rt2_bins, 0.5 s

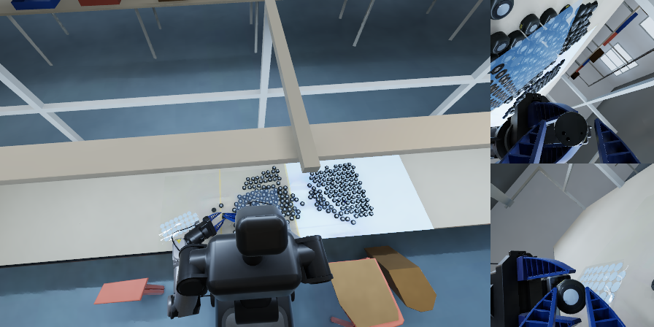R 289 118 132, 28 96 10, 65 -11 -75, 24. L 283 145 134, 61 -74 -27, 68 32 66, 42. Camera -95 21 1420, 49 -3 -87, -8 -100 -1

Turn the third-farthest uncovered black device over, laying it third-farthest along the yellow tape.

0 128 128 128 129 128 128 220 130 122 130 126 128 126 212
